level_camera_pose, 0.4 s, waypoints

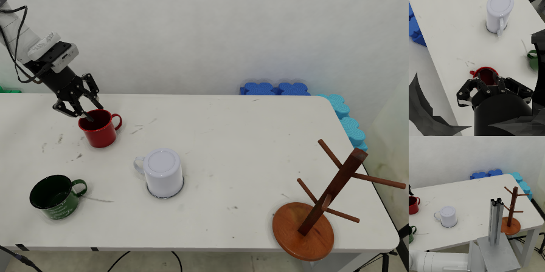R -321 510 573, 43 90 -2, -40 18 -90, 45. Camera 637, 1 73 69, 100 -1 0
R420627393543590498460518410045

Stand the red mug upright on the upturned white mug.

R412633386526596505464514408046
